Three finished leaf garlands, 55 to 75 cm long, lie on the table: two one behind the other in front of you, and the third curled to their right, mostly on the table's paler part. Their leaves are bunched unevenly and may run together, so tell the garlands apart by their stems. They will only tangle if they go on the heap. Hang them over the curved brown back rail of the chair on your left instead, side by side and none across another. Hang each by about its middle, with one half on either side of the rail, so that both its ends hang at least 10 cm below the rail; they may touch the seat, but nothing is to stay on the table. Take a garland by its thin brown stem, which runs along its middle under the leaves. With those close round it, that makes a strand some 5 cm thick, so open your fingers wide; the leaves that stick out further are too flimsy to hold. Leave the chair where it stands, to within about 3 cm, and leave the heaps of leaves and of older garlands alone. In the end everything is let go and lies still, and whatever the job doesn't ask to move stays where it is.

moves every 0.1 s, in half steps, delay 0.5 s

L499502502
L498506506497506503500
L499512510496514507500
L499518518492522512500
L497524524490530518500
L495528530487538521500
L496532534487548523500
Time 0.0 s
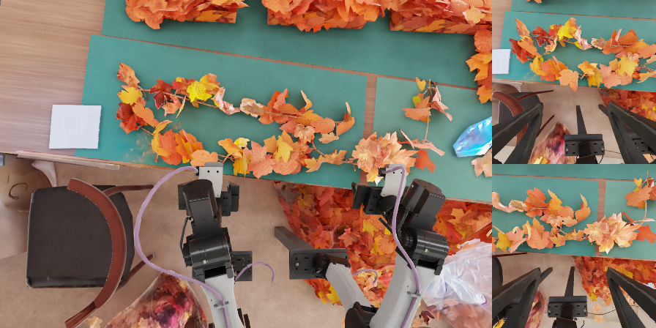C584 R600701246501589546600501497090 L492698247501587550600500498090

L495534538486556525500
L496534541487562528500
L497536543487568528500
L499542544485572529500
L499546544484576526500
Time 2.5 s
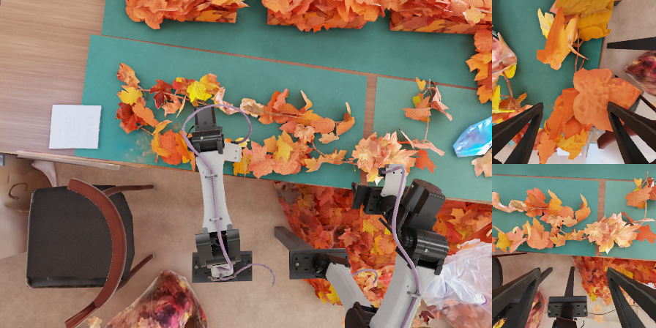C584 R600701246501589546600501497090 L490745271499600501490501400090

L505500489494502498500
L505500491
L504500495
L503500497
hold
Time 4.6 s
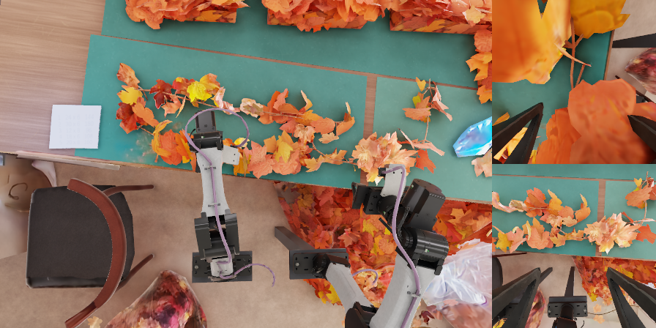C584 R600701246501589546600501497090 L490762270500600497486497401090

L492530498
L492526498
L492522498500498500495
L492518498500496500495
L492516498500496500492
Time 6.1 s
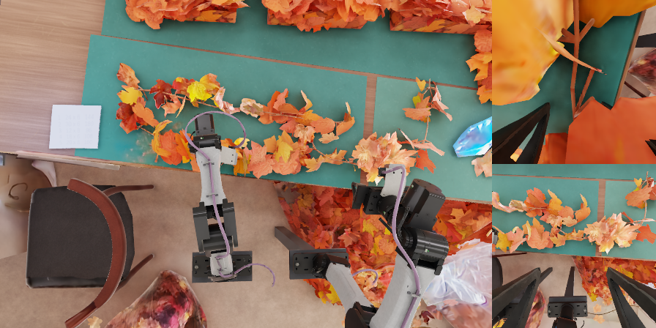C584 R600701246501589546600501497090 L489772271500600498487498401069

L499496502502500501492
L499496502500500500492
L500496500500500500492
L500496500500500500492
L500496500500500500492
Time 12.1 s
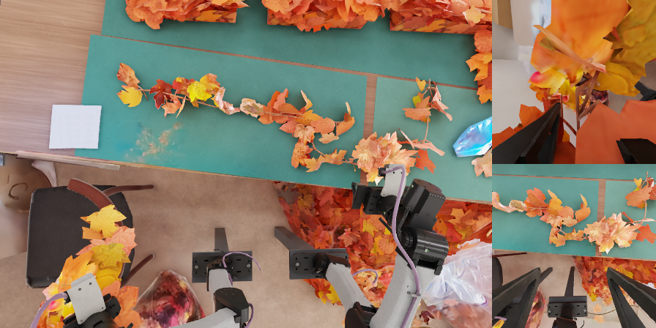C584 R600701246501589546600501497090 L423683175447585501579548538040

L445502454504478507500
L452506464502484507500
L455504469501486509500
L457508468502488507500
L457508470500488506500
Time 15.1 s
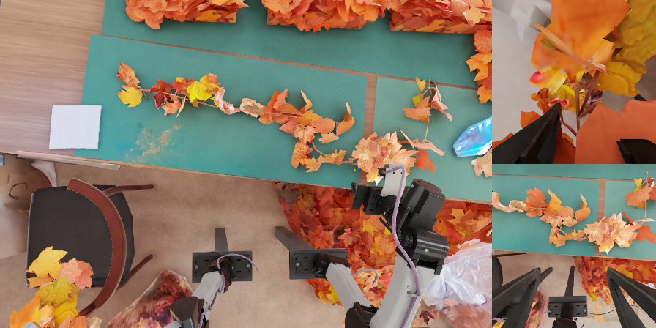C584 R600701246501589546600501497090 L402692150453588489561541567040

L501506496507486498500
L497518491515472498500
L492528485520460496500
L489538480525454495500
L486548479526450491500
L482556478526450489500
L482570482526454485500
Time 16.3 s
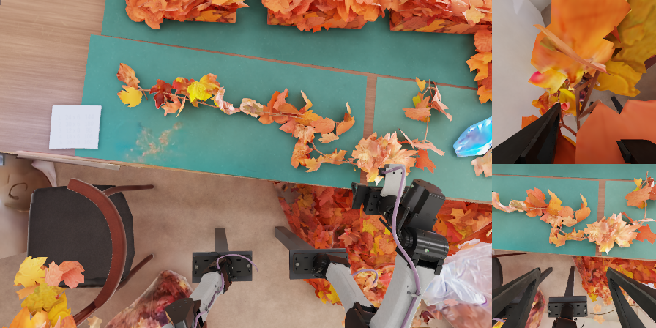C584 R600701246501589546600501497090 L401698147459590488538529588040

L502604501512498468500
L502604501510498468500
L500608500509500471500
L500612500508500473500
L502608501507500477500
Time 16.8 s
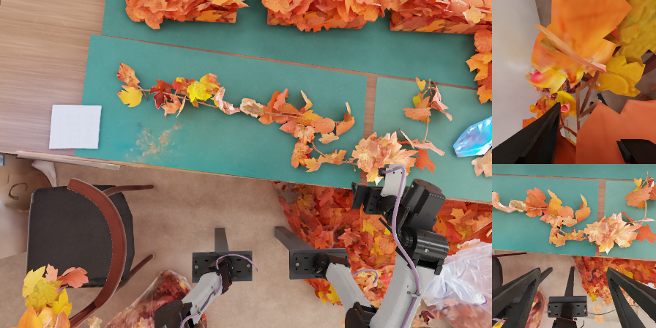C584 R600701246501589546600501497090 L400713146473596492527515595040

L498606499505500483500
L498608499504500487500
L496606499504500489500
L494608498503500490500
L492608498503500490500
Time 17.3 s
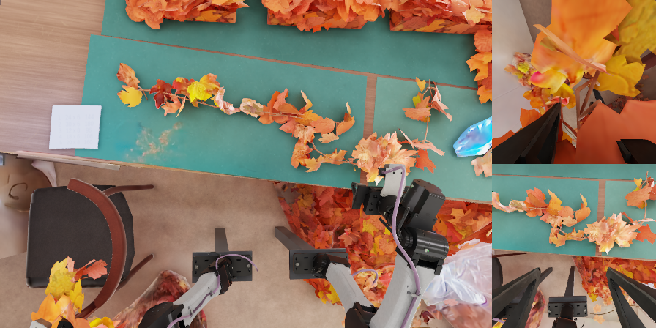C584 R600701246501589546600501497090 L401730146490599497528506596040

L494602498502500492500
L494578498502500492500
L498568499502500494500
L498562499502500494500
L506564502503500490500
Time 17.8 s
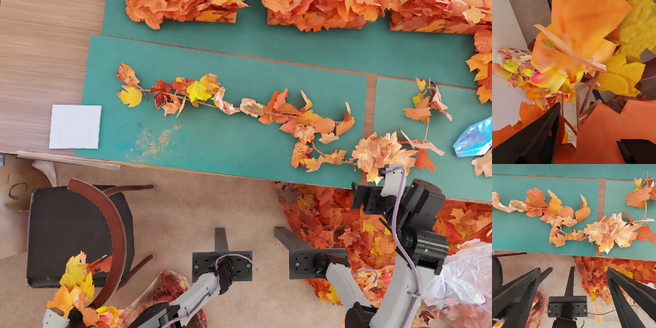C584 R600701246501589546600501497090 L402748146496600499528502596040

L506562502504500489500
L508556502504500489500
L511550504503500490500
L513546504503500490500
L513546504504500489500
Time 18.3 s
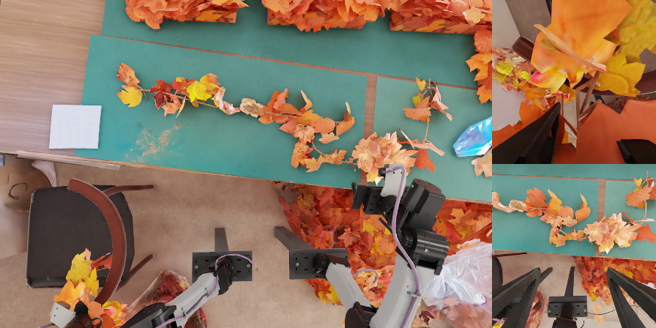C584 R600701246501589546600501497090 L400759146496600499528502596040

L511544504504500489500
L511544504504500489500
L513538504504500489500
L515532505504500489500
L515530505504500489500
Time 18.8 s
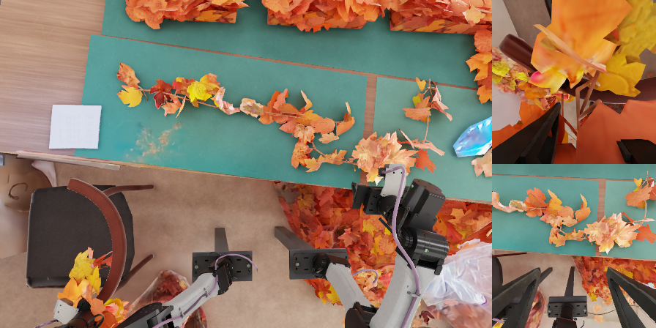C584 R600701246501589546600501497090 L400764146497600499528502596040

L517530505504500489500
L517530505504500489500
L517530505504500489500
L517526505503500490500
L513516504502500492500
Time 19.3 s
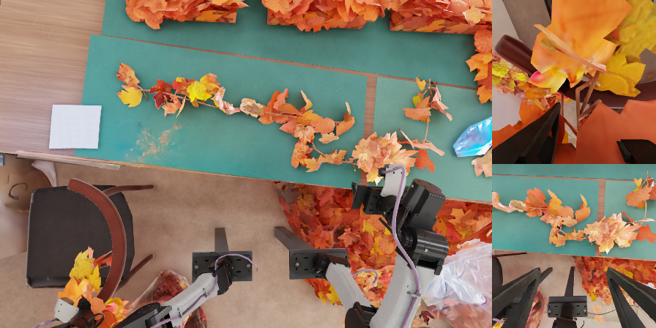C584 R600701246501589546600501497090 L399767145497600499528502596040

L508504502
L508502502
L508502502
L506502502
L506502502
L506502502
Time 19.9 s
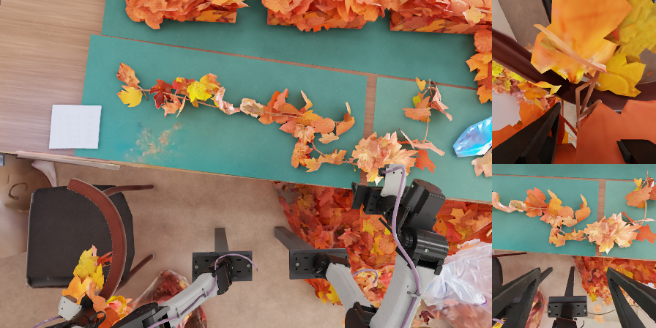C584 R600701246501589546600501497090 L400770146500600500528500596040

L506500502
L506500502
L506500502
L504500501
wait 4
L492496498
L492496498
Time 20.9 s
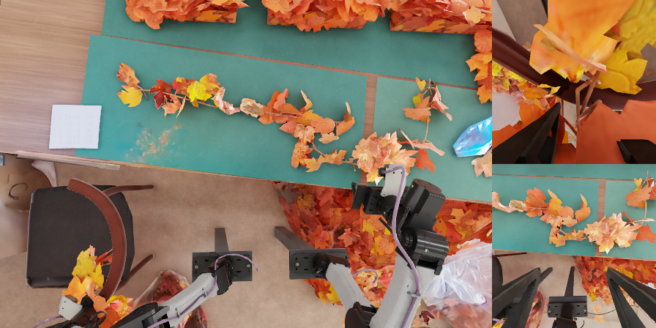C584 R600701246501589546600501497090 L401770146501600500528499596040

L492496498
L492496498
L492498498
L492498498
L492496498499500504540
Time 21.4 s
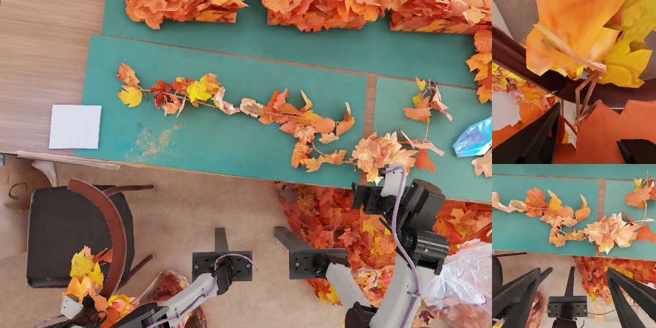C584 R600701246501589546600501497090 L402771146504600501528498596040

L492498498499500504540
L492498498499500504532
L494496498499500504511
L496498499501500502506
hold
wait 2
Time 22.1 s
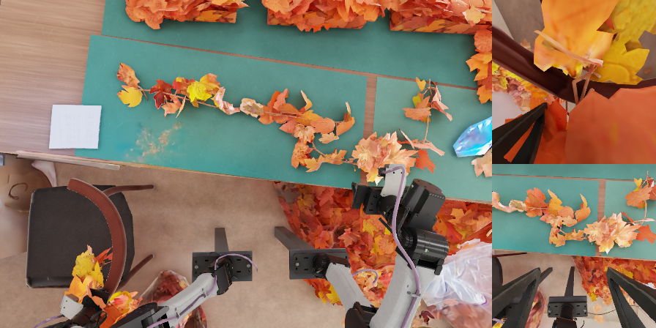C584 R600701246501589546600501497090 L402771146503600501528498596081

L500456500
L500414500499500502500
L498374499
L500350500
L508342502501500504500
L519350506
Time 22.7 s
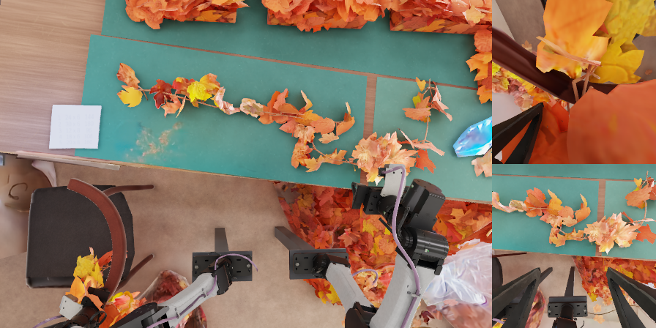C584 R600701246501589546600501497090 L401771146502600500528499596089

L527400508502500494500
L531444509502500492500
L532482512504500489500
L523488507502500492500
L513488506
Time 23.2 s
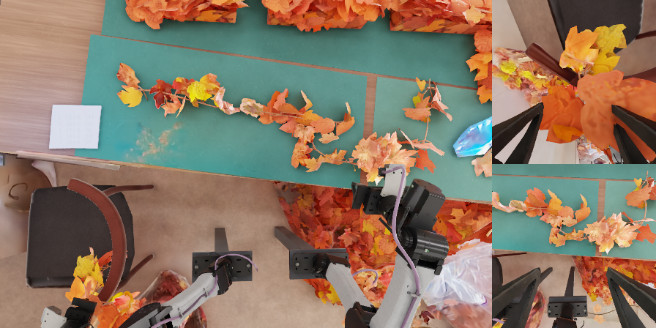C584 R600701246501589546600501497090 L397749145497600499528502596089

L509488505
L505488504
L501488502
L499488502
L498490501
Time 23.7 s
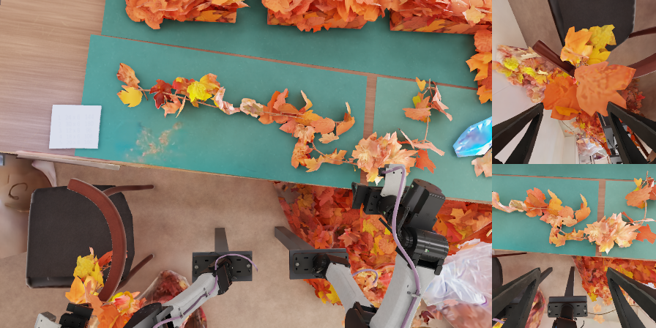C584 R600701246501589546600501497090 L400741145500600500528500596089

L496492501
L496496499
hold
hold
hold
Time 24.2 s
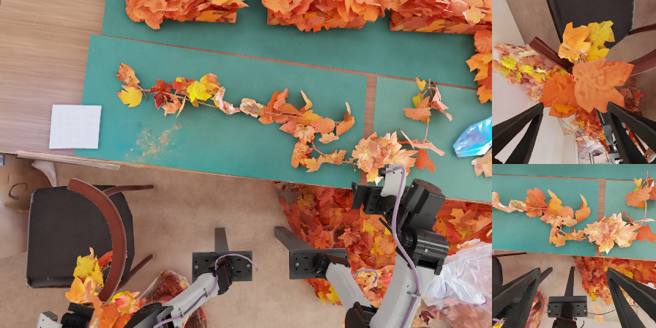C584 R600701246501589546600501497090 L401740146501600500528499596089

L497500503
L491502516
L484502533
L477504556501498502500
L471508581
L467512601502494501500
L464514619502490501500
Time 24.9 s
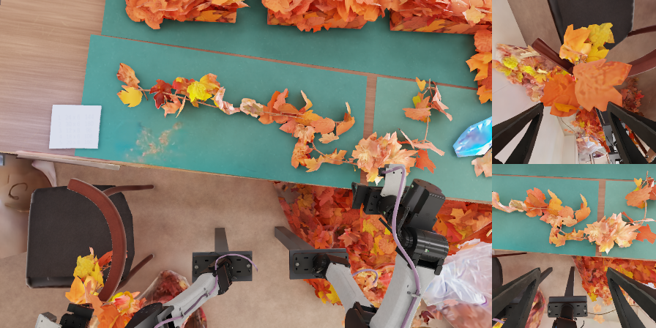C584 R600701246501589546600501497090 L401739146500600500528500596089

L465520636504488501500
L472528652504486499500
L482538668506484495500
L488542682506482495500
L501540695505482497500
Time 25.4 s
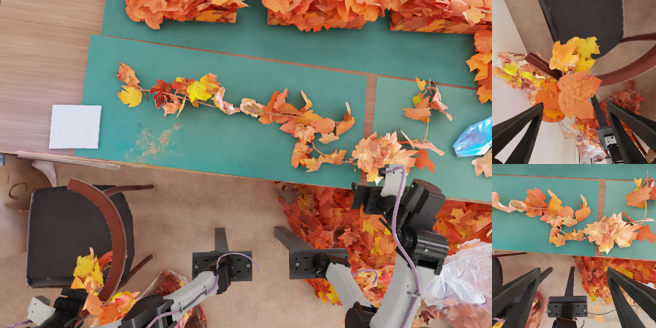C584 R600701246501589546600501497090 L396737160497600499530502596089

L519540705506480495500
L538540710507478496500
L556540712507476496500
L580542709508476494500
L595542707508476494500
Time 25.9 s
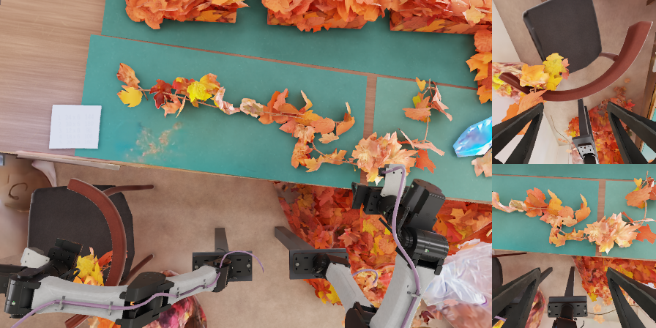C584 R600701246501589546600501497090 L392736195492600501529501596089

L614542702508476494500
L629544692508476494500
L646544679507474492500
L659544664507474492500
L668544648505474491500
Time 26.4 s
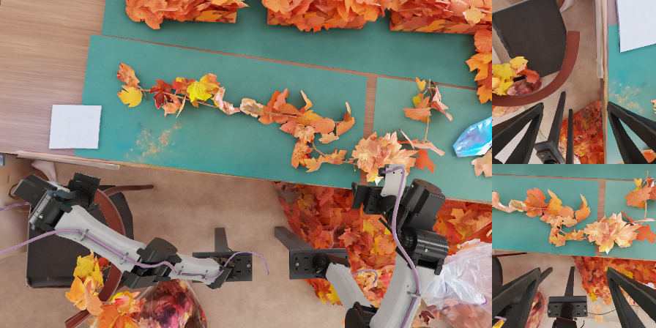C584 R600701246501589546600501497090 L405737240491599507526496596089

L674546627504476489500
L675546610504476489500
L674546589502476488500
L668546573501478490500
L660546559499480489500
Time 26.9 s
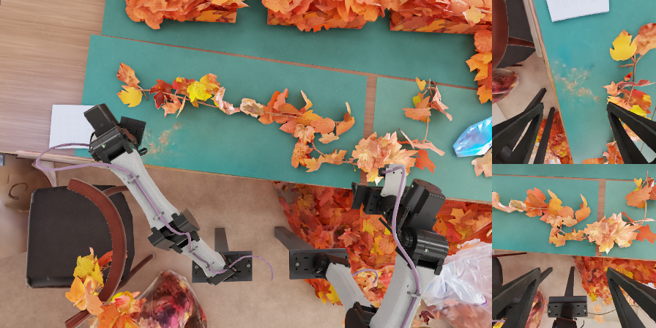C584 R600701246501589546600501497090 L437738279492599514522488597089

L647546547499480491500
L629546536499482491500
L610546523496482493500
L587546516495484494500
L565546514493486496500
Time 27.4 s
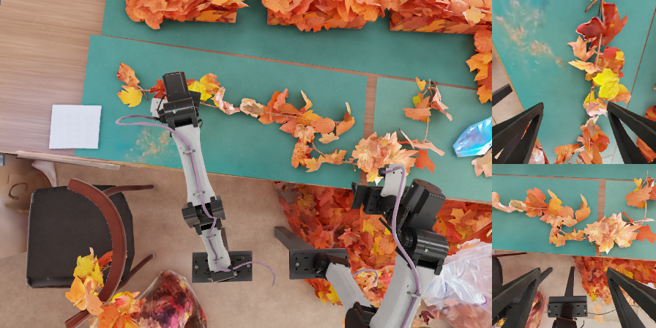C584 R600701246501589546600501497090 L477739300497598519516482597089

L536546511492490498500
L512546508492492500500
L501548498489494501500
L497546497489496501500
L497546497489496501500
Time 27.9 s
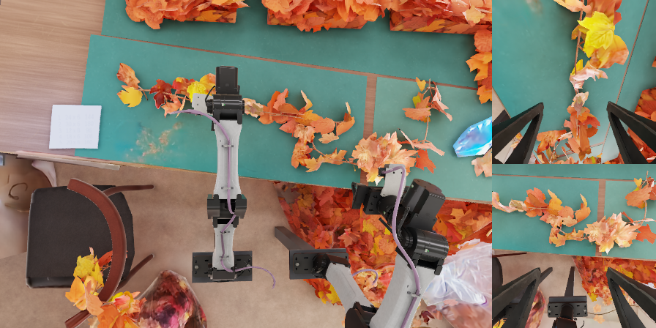C584 R600701246501589546600501497090 L504739305501598522511478597089

L497546497489496501500
L497546497489498501500
L497544497491498501500
L497536497491498501500
L498518501
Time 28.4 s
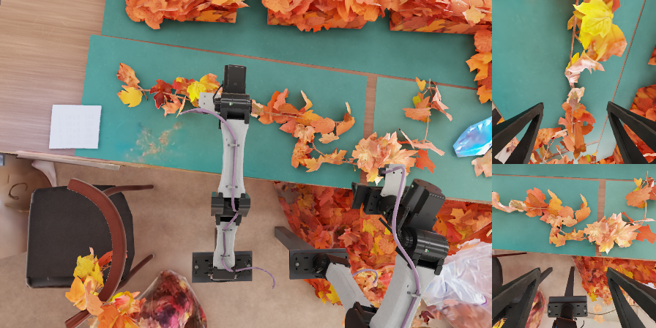C584 R600701246501589546600501497090 L508739307502597524508476597089

L498500506
L497488503
L498484499
L497488497
L497490497
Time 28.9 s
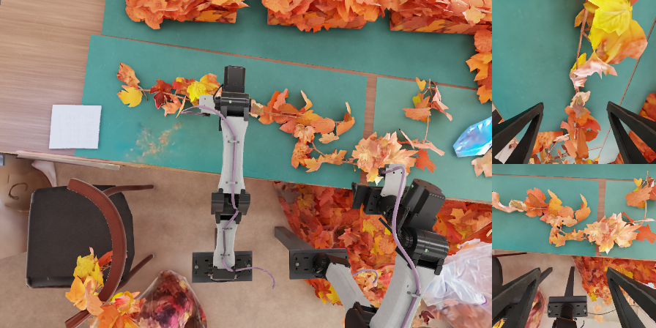C584 R600701246501589546600501497090 L508746306502598518506482598089

L498492499
L498492499
L500490500
L500492500
L500492500
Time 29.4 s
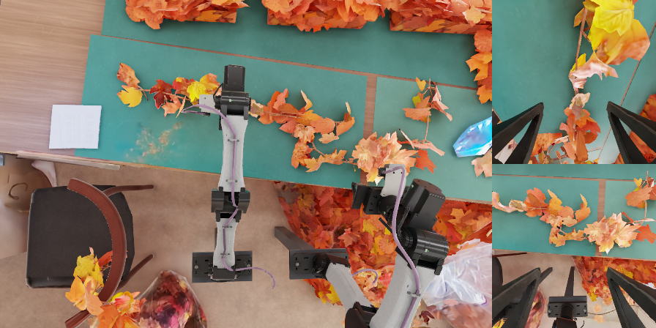C584 R600701246501589546600501497090 L507746306502598518506482598089

L495520509500500500500
L492550519496500501500
L492556520
L489582522491500501500
L487602515487500502500
L490584512489502501500
L493580510494502500500
L494570513
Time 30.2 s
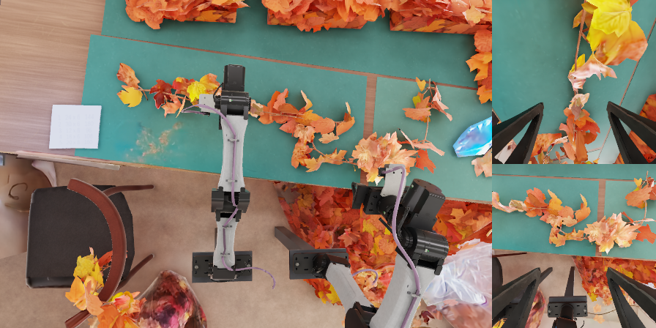C584 R600701246501589546600501497090 L507746308501598519506481598089

L496566513
L497550516
L497542518
L496544511
L497542510
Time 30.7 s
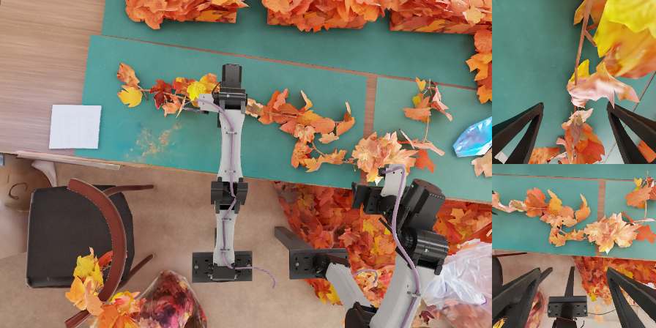C584 R600701246501589546600501497090 L506759309501599514505486599089

L496546505
L498546501
L496546499494502500495
L497544497494502500495
L497542497494502500492
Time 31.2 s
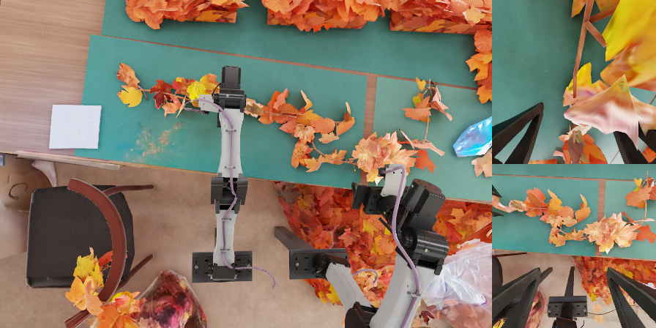C584 R600701246501589546600501497090 L506765311501599515505485599089

L497544497494502500492
L497546497494502500492
L497548497494502500492
L497546495494502500492
L496546493494502500492
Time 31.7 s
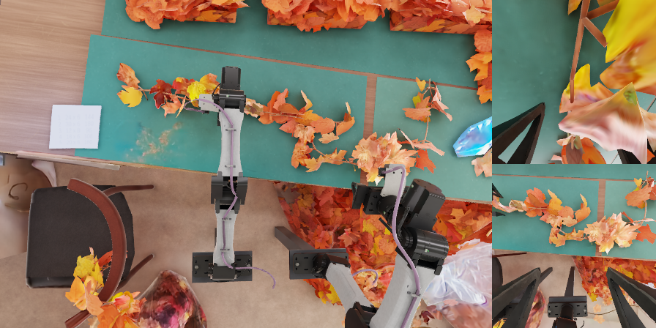C584 R600701246501589546600501497090 L506767312501599516505484599084

L496546493494502500492
L496540493494502500492
L497530497496502501492
L497528497496502501492
L497526495494502500492
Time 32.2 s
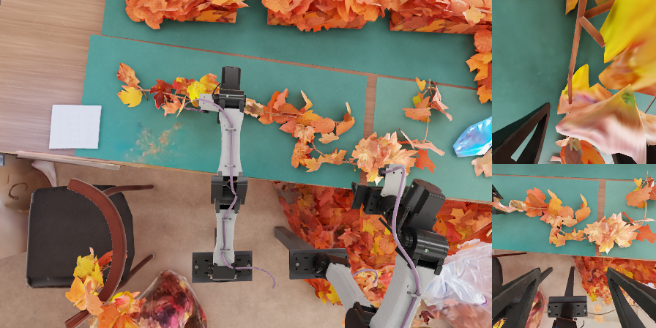C584 R600701246501589546600501497090 L506768313501599517505483598069

L497520495496502501492
L499508496498500499492
L501504498500500500492
L501504498498500499492
L501504498498500499492
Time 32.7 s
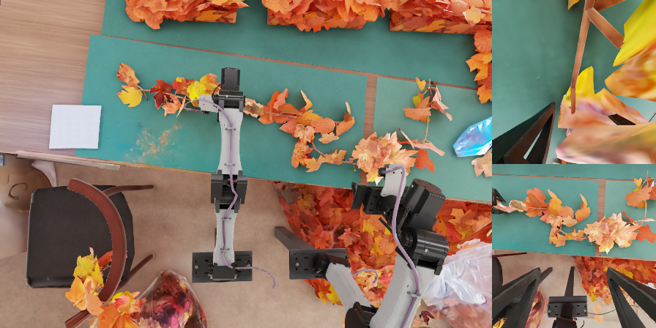C584 R600701246501589546600501497090 L506771312501599515506485599054

L501504498500500500492
L500502500500500500492
L501502498500500500495
L501504498498500499506
hold
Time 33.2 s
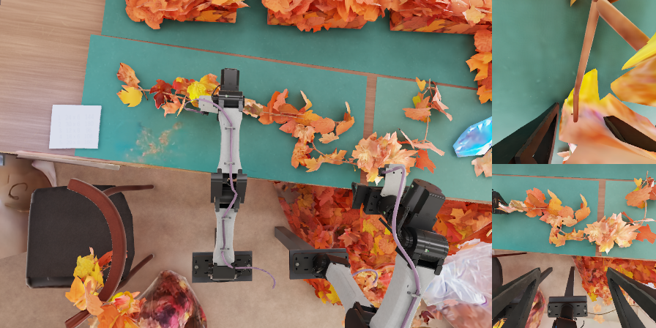C584 R600701246501589546600501497090 L505773312501599514506486599045

L496460493506500500500
L491416489515500500500
L486376483521500500500
L484336491527500500500
L490346512532500499500
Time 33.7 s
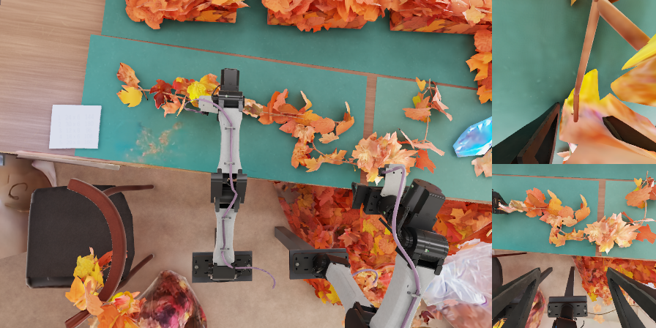C584 R600701246501589546600501497090 L505773312501599514506486599043

L492338512534500500500
L492344498530502499500
L491338489529502501500
L488320484532502499500
L493352488527500500500
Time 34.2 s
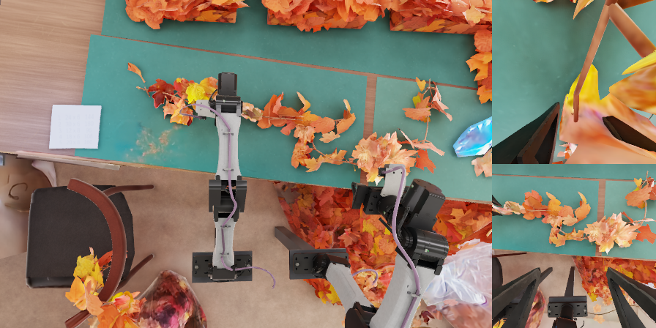C584 R600701246501589546600501497090 L503763307500599517506483598043

L492350485527502500500
L493346483527502500500
L488324478531502501500
L491344481529500501500
L489334474531502501500
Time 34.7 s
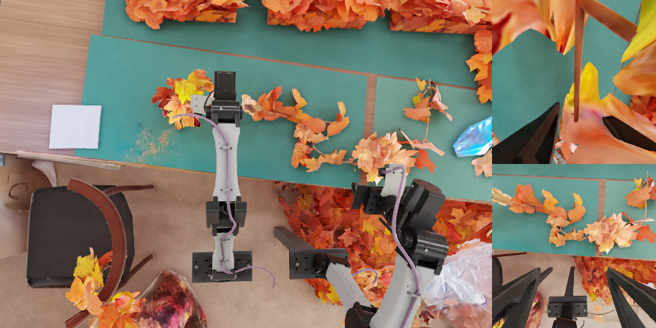C584 R600701246501589546600501497090 L501741307500595531506469595043

L483336461531502501500
L475328453533502502500
L482356457529502502500
L479352447530502503500
L475354438530504505500
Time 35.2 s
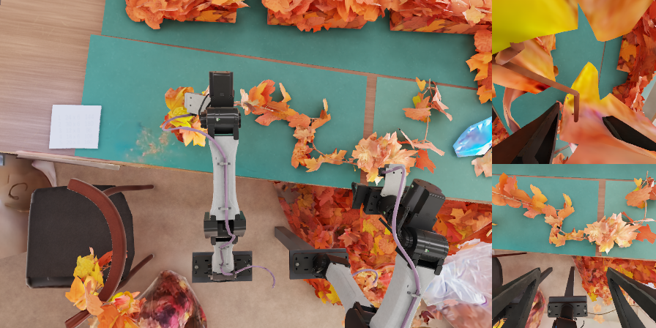C584 R600701246501589546600501497090 L498722306499591541506459591043

L462352419527504508500
L470374434525502506500
L469374425525504508500
L471392424522504509500
L465402418520504510500
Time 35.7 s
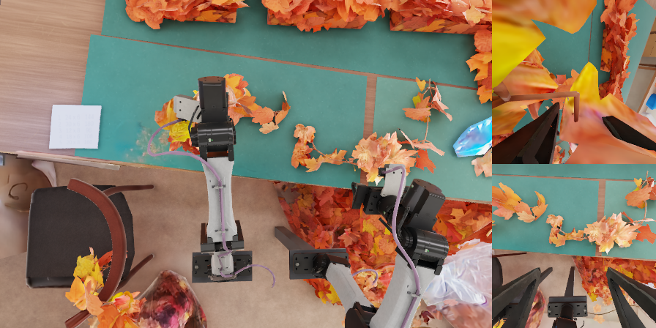C584 R600701246501589546600501497090 L493704300497586550506450586043

L463406415519504512500
L466418414517506514500
L465430416515506513500
L466440419513506512500
L465444418512506514500
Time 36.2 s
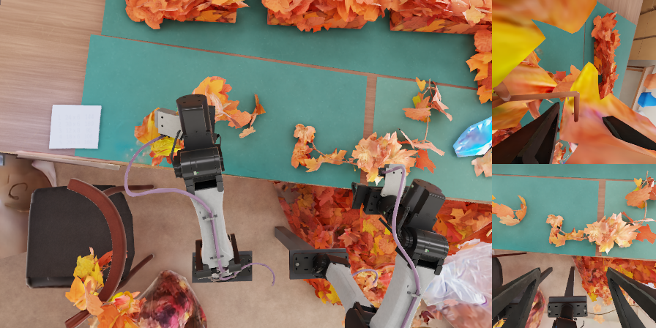C584 R600701246501589546600501497090 L483689289493583556507445583043

L466446419512506516500
L467450417512506516500
L466452419511506518500
L466458419511506520500
L467460423510508522500
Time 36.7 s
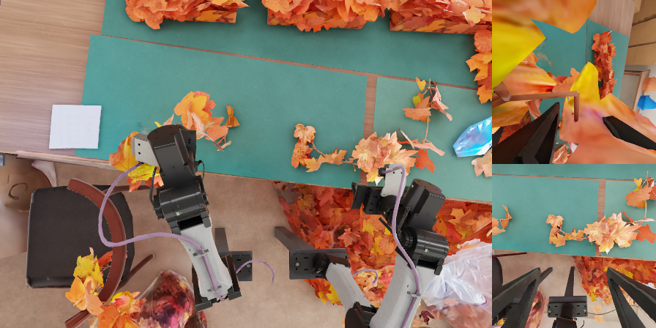C584 R600701246501589546600501497090 L472682274487581557509444582043

L467460425510508522500
L464456426511508524500
L465458429509508524500
L465458429507508525500
L467458431506508527500
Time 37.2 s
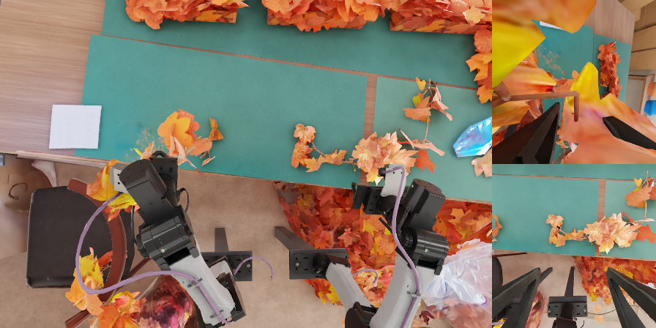C584 R600701246501589546600501497090 L462681258480582554511447584043

L469464432504508526500
L470466428500508527500
L469464430500508527500
L469464432498510529500
L471468430496510526500
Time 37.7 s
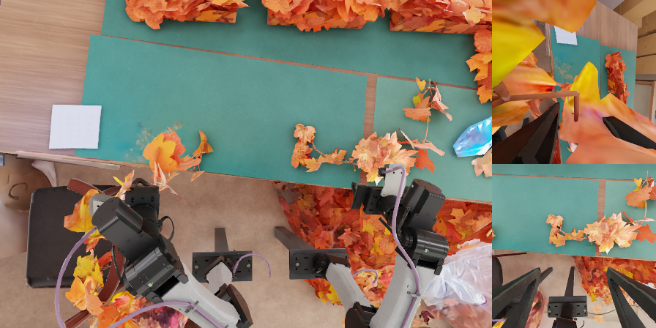C584 R600701246501589546600501497090 L450681242472581551514451586043

L471468430494510525500
L472468433492508525500
L472474435490510524500
L471478437489510522500
L467482438488510519500
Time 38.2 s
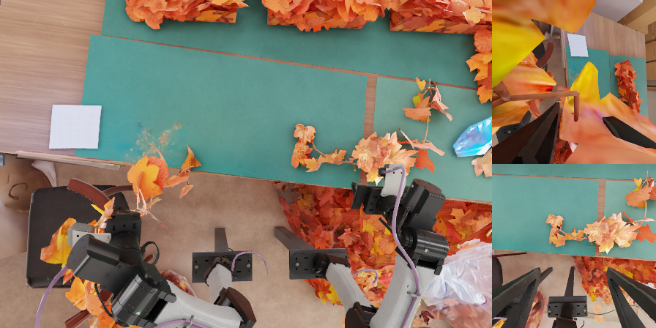C584 R600701246501589546600501497090 L439681227463581545516458589043

L465496443487510515500
L464504447486510510500
L465506450487510509500
L470520455488508505500
L472532460489508503500
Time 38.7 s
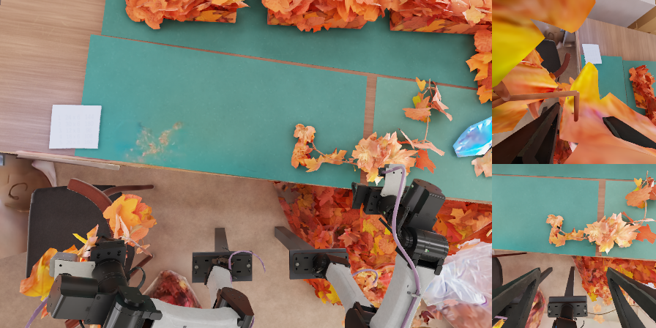C584 R600701246501589546600501497090 L430682211456582536517468593043

L474536463489508501500
L471540470493508502500
L470546476495508503500
L474550484495506503500
L478550491497506503500
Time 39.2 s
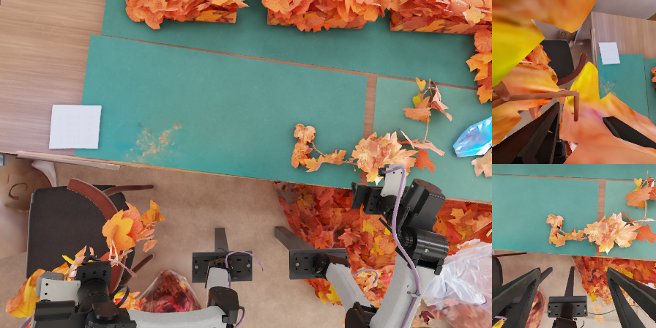C584 R600701246501589546600501497090 L422690197459587527517478596043

L478552497497504503500
L482552499499504504500
L480554502499502502500
L480556502499502502500
L480556504499502502500
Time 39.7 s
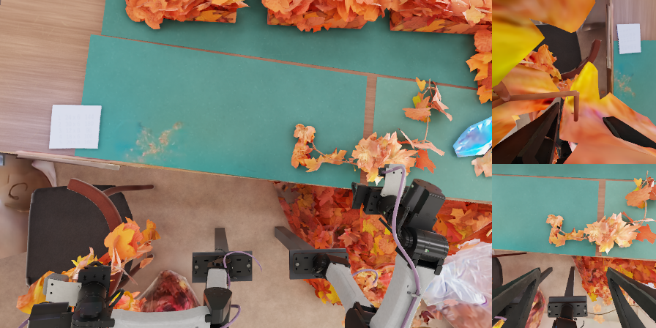C584 R600701246501589546600501497090 L419706190470593522516482597043

L478558504500502500500
L475558507500502500500
L473558506500502500500
L469560507500502500500
L467562506501502498500
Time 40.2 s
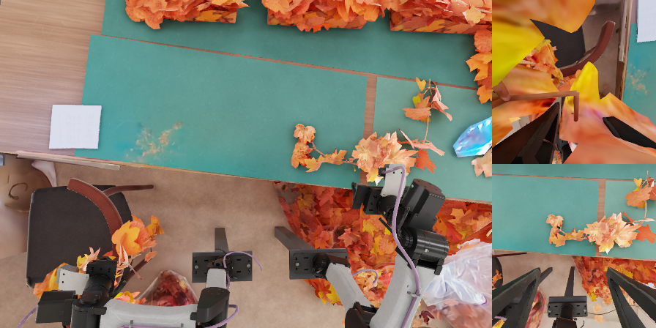C584 R600701246501589546600501497090 L420723189480596520516483597043

L464562508499502498500
L462562507499502498500
L460560507499502498500
L460554507501500498500
L466530508502500501500
